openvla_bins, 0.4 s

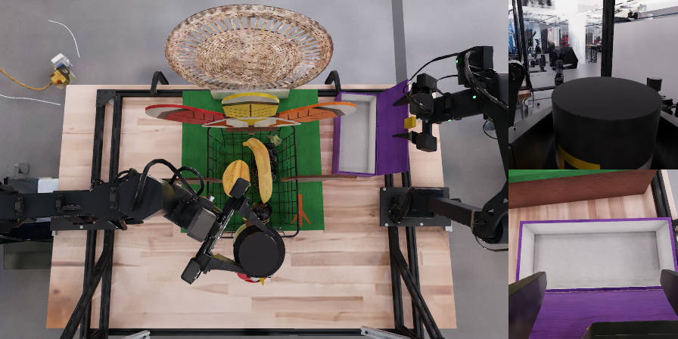R 369 -128 748, -51 7 86, 8 -99 13, 78. L 5 132 469, 87 48 -11, -49 86 -12, 61. Camera 920, 1 -13 -99

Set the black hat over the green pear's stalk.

128 128 128 128 128 128 250 127 131 152 128 128 126 64
